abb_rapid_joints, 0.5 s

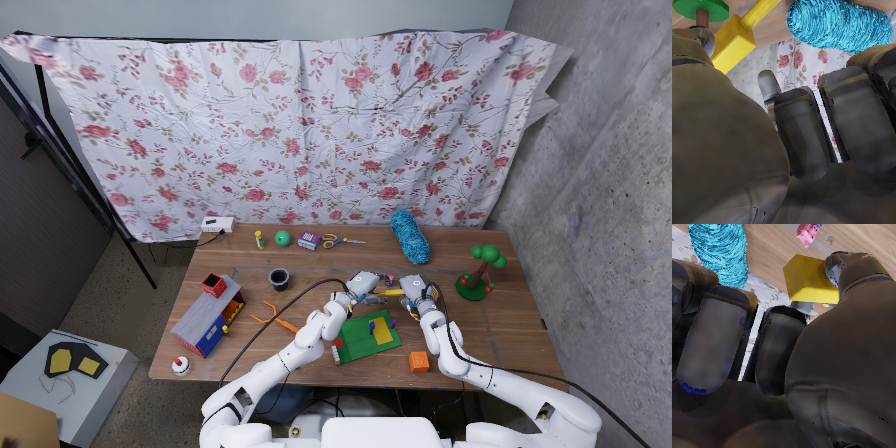R joints -34 -69 -49 -144 -44 -52 28, 533 -169 206, 32 -2 -95, -93 16 -32, 14, tips -53 -157 226, -53 -179 227, -26 -142 131, -7 -150 124, 12 -154 121. L joints 32 34 51 -115 33 20 -5, 540 -116 203, 17 -59 -79, 95 -10 29, 41, tips -56 140 228, -57 193 228, -20 146 129, -1 149 124, 18 153 119. Camera -65 66 1251, 66 -1 -75, 0 -100 0
T_ROB_R: MoveAbsJ [-34.0,-69.4,-48.7,-144.4,-44.0,-51.7,28.2], vmax, fine, tool0;
T_ROB_R: g_MoveTo 13.7;
T_ROB_R: Set_thumb [-53.0,-157.1,226.3];
T_ROB_R: Set_index [-53.0,-178.8,227.1];
T_ROB_R: Set_middle [-25.6,-142.5,130.9];
T_ROB_R: Set_ring [-6.9,-150.4,123.7];
T_ROB_R: Set_little [12.2,-154.4,120.7];
T_ROB_L: MoveAbsJ [32.3,33.6,51.0,-114.5,32.7,19.7,-4.8], vmax, fine, tool0;
T_ROB_L: g_MoveTo 41.4;
T_ROB_L: Set_thumb [-55.6,140.2,227.8];
T_ROB_L: Set_index [-57.0,192.5,228.2];
T_ROB_L: Set_middle [-20.4,145.7,129.2];
T_ROB_L: Set_ring [-1.1,148.9,123.6];
T_ROB_L: Set_little [18.0,153.4,118.6];

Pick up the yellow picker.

T_ROB_R: g_MoveTo 0.0;
T_ROB_R: Set_thumb [-53.1,-156.9,226.4];
T_ROB_R: Set_index [-52.8,-178.3,227.0];
T_ROB_L: MoveAbsJ [31.7,31.7,52.4,-111.4,33.3,18.8,-3.5], vmax, fine, tool0;
T_ROB_L: g_MoveTo 40.6;
T_ROB_L: Set_index [-57.0,192.6,228.2];
